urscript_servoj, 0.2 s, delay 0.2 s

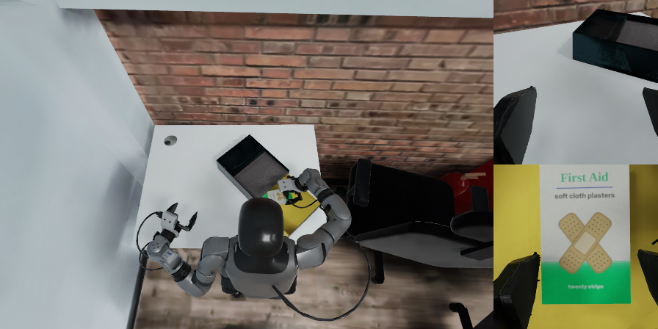R joints -59 -50 55 18 13 7 71, 285 -105 28, -12 47 -88, 97 24 0, 75. L joints 17 18 76 -41 -23 46 -80, 158 279 159, 90 -36 -25, -36 -93 3, 80. Camera -133 34 1103, 46 3 -89, 5 -100 -1
servoj([-1.0242, -0.8754, 0.9565, 0.3086, 0.2287, 0.1289, 1.2403]) # right
rq_move(15) # right
servoj([0.3041, 0.3164, 1.3328, -0.7103, -0.4034, 0.8001, -1.3982]) # left
rq_move(0) # left

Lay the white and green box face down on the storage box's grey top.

servoj([-1.0124, -0.8734, 0.9636, 0.3121, 0.2205, 0.1237, 1.2357]) # right
rq_move(86) # right
